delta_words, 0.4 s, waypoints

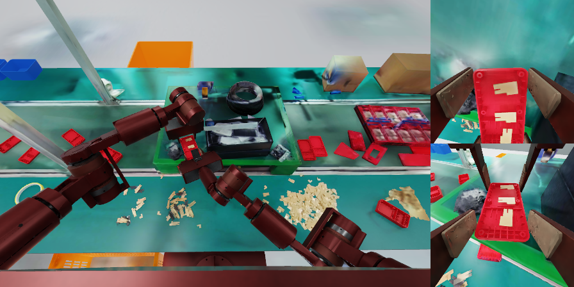R -86 654 371, -35 54 76, 91 2 41, 61. L -121 661 458, -6 99 16, 94 0 34, 61. Base. Head 0 57. Camera 798, 0 84 54, 100 0 0

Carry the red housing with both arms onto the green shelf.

R right 2 down 18 away 3 tipaway 0 close 5 L right 2 down 17 away 3 tipaway 0 close 5 E500499
